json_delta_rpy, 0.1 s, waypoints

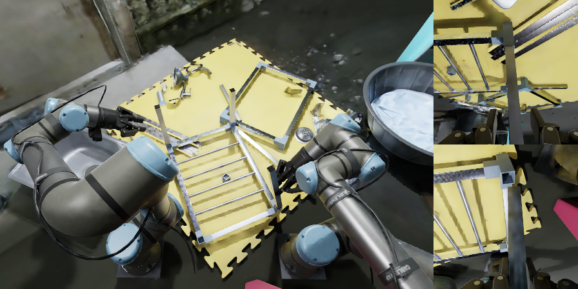R 174 -194 242, -36 53 -77, -92 -35 19, 21. L 443 315 253, 27 -71 -65, 93 36 1, 42. Camera -161 -1 1072, 53 2 -85, 1 -100 -1

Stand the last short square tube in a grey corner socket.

{"right": {"position": {"x": 7.3, "y": -10.8, "z": -18.8}, "grip": 0.01}, "left": {"position": {"x": -0.2, "y": 0.1, "z": 0.0}, "rotation": {"roll": 0.3, "pitch": 0.1, "yaw": 0.0}}}
